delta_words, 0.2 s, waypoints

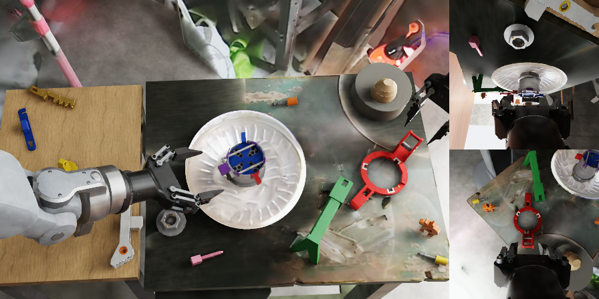R 356 882 462, -23 95 -20, -71 -3 70, 48. L -26 871 378, 77 51 39, -46 2 89, 81. Camera 959, 0 90 44, 100 0 0

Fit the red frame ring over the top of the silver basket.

R right 0 tipaway 0 close 1 L right 10 down 10 away 8 tipaway 1 open 1
